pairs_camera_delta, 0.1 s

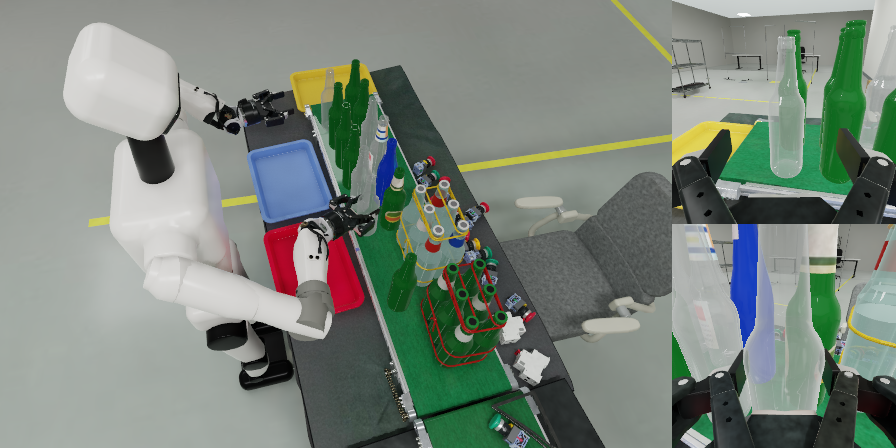R 97 -57 1259, 76 -44 48, 64 64 -42, 67. L -156 -407 1440, 91 -34 23, 41 77 -49, 88. Camera 1215, 0 -55 -84

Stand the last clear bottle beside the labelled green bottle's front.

R: position x=-1 y=+4 z=+5 rotation rx=-0.3 ry=-0.6 rz=+0.4 grip=-41 | L: position x=+0 y=+0 z=+0 grip=+1
